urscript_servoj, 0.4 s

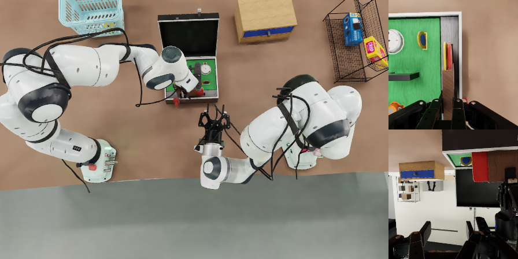R joints 79 26 30 -127 -73 68 -24, 141 -89 231, 99 -16 0, 16 99 0, 63. L joints -21 13 -40 -131 10 145 24, 263 46 129, -1 -9 -100, -100 3 1, 17. Camera -156 16 1217, 20 0 -98, -6 -100 -1
servoj([1.3704, 0.4456, 0.5165, -2.2132, -1.2758, 1.1825, -0.4253]) # right
rq_move(75) # right
servoj([-0.3617, 0.2215, -0.6992, -2.2912, 0.1742, 2.5258, 0.4261]) # left
rq_move(207) # left

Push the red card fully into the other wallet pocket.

rq_move(76) # right
servoj([-0.3659, 0.2346, -0.6971, -2.2877, 0.1834, 2.5450, 0.4214]) # left
rq_move(254) # left
